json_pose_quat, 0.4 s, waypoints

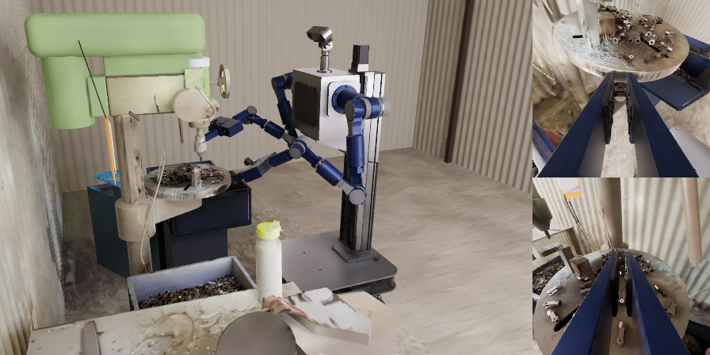R 561 -168 143, 88 39 -27, 40 -91 -2, 5. L 505 135 55, 52 -70 -49, -76 -64 12, 9. Base. Camera 1039 1834 702, -34 -88 -34, -93 36 0
{"right": {"position": [0.561, -0.168, 0.143], "rotation": [0.131, -0.781, -0.160, -0.589], "gripper": 0.005}, "left": {"position": [0.505, 0.135, 0.055], "rotation": [0.255, 0.796, -0.336, 0.434], "gripper": 0.009}, "base": [0.000, 0.000, 0.000]}

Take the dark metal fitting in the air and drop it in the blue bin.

{"right": {"position": [0.579, -0.200, 0.156], "rotation": [0.043, -0.802, -0.064, -0.593], "gripper": 0.004}, "left": {"position": [0.514, 0.172, 0.048], "rotation": [0.184, 0.854, -0.273, 0.403], "gripper": 0.000}}
